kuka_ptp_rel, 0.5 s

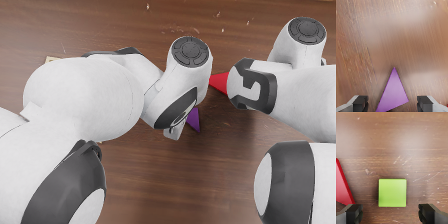R joints -1 32 -1 -120 -1 152 45, 577 -243 63, 0 -2 -100, -2 -100 2, 64. L joints -14 31 -11 -122 12 152 -66, 509 -31 64, 0 0 -100, 97 -24 0, 55. Camera 149 -34 1020, 34 4 -94, 12 -99 0

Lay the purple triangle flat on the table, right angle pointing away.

R: PTP_REL {A1 0.09, A2 -0.03, A3 -0.10, A4 0.11, A5 0.08, A6 -0.12, A7 -0.06}
R: GRIP(65.4)
L: PTP_REL {A1 -0.16, A2 -0.07, A3 0.15, A4 -0.12, A5 -0.17, A6 0.07, A7 0.13}
L: GRIP(55.1)
